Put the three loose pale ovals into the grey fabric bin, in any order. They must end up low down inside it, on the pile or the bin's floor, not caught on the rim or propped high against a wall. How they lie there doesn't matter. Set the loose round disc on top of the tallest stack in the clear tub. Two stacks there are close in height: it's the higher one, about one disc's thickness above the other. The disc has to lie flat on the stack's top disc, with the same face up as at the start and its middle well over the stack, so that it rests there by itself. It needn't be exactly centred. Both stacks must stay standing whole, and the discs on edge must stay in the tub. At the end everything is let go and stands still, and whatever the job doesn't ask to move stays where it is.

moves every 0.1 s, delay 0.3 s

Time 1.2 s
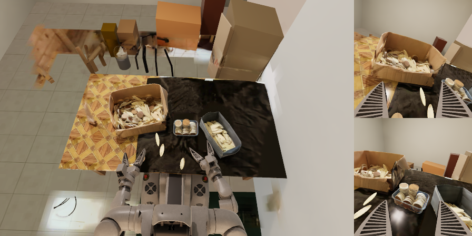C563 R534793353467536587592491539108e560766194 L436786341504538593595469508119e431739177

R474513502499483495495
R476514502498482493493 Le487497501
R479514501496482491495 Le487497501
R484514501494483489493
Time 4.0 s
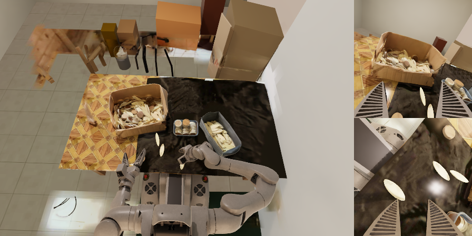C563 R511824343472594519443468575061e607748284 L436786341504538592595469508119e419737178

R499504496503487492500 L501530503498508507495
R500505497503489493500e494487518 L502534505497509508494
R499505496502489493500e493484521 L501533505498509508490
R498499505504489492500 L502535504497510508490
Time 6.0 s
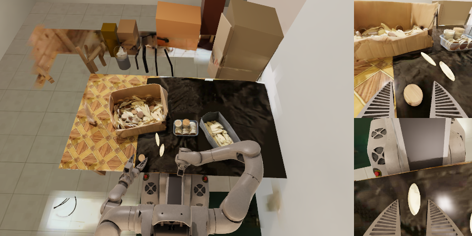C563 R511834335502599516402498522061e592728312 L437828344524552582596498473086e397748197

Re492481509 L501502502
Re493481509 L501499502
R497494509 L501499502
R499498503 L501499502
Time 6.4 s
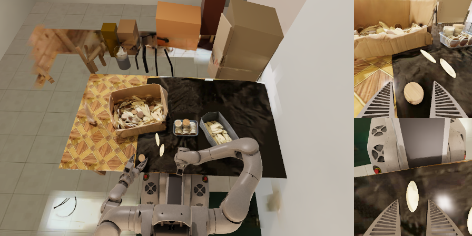C563 R511835335503599516402500521061e590725315 L437830344524553581596500472086e397749198

hold
hold
hold
hold
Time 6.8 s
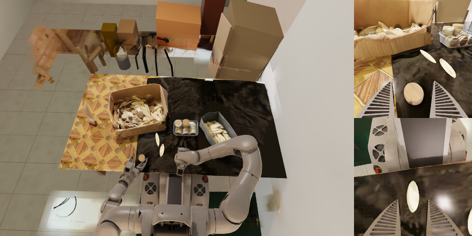C563 R511834336503599517402500520060e588720316 L437830344525553581596500471086e396749199

hold
R501504499500499500495 L500504500500500500495
R500507498499499500495 L501508501500500500495
R499507498e492490506 L501508501
R499506496e491487507 L500505501
R498499504 L500504501500500500495
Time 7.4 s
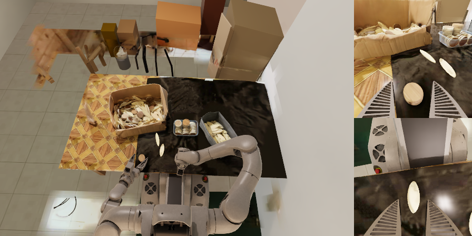C563 R511835336503599517402500520057e588720317 L437831345525553581596500471083e396749199

R499500502 L500505501500500500495
R500502500 L500505500500500500495
R500503500e492489505 L500505500
R500503500e491487506 L500504500
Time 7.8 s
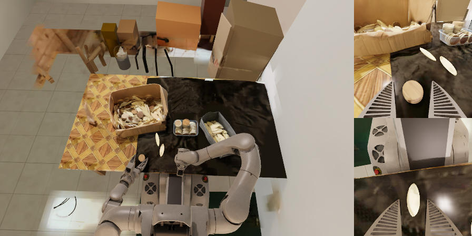C563 R511837335503599516402500519055e586717318 L438833345525553581596500471078e396750200

R500500500 L500500500
R500500500500500500500 L500500500
R500498497
R499497498
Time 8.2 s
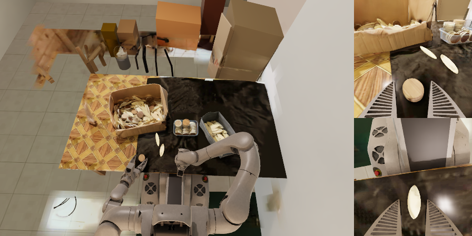C563 R511837335503599515402500520055e585715319 L437835345525553581596500471075e397751201

R499497499
hold
hold
hold
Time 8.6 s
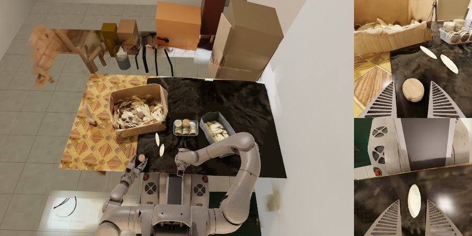C563 R511837335503599515402500520055e586715319 L437835345525553581596500471075e397751201

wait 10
L500500500500500500495
L500500500500500500495
L500500500500500500490
L500500500500500500490
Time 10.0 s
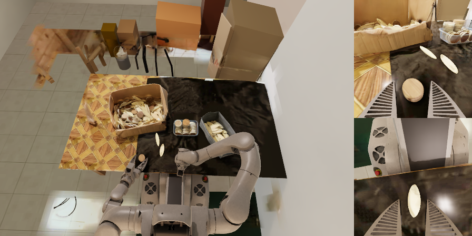C563 R511837334503599515402500520055e586715319 L438835345525553581596500471073e397751201

L500500500500500500490
L500500500500500500490
L500500500500500500490
L500500500500500500490
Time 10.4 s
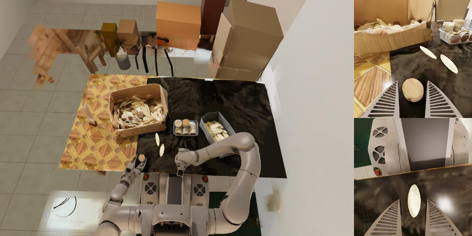C563 R511837334503599515402500520055e586715319 L438835345525553581596500471059e397751201

L500500500500500500490
L500500500500500500490
L500500500500500500495
L500500500500500500495
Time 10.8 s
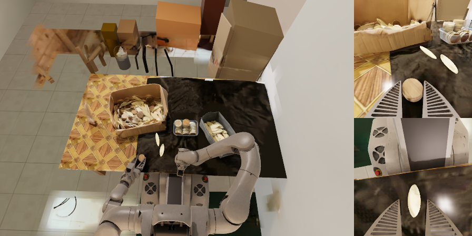C563 R511837334503599515402500520055e586715319 L438835345525553581596500471046e397751201

L500500500500500500495
L500500500500500500505
hold
hold
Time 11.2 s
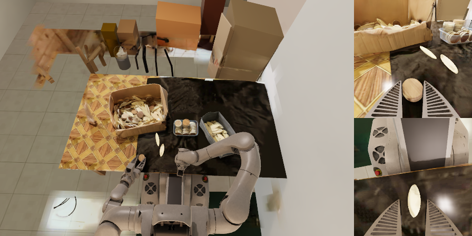C563 R511836334503599515402500520055e585715319 L438835345525553581596500471045e397751201

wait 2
R499501501
R499503503e494493504
R499504503e492492505
R499502505
R500501503
R501501501
R501502501
R501502501
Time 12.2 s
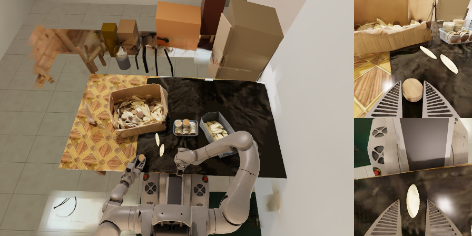C563 R510837335503599515402500519055e584713320 L438835345525553581596500471045e397751201

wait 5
R500500500500500500495
R500500500500500500495
R500500500500500500490
R500500500500500500490
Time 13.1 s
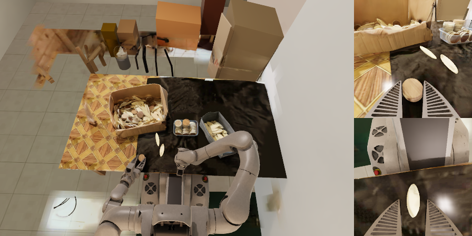C563 R511837335503599515402500520054e584713320 L438835345525553581596500471045e397751201

R500500500500500500490
R500500500500500500490
R500500500500500500490
R500500500500500500490
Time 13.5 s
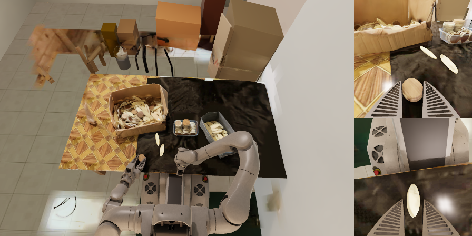C563 R511837335503599515402500520039e584713320 L438835345525553581596500471045e397751201

R500500500500500500490
R500500500500500500490
R500500500500500500495
R500500500500500500495
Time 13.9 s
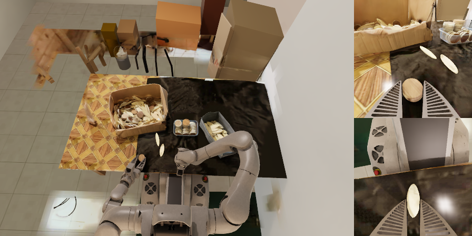C563 R511837335503599515402500520026e584713320 L438835345525553581596500471045e397751201

R500500500500500500495
R500500500500500500505
hold
hold
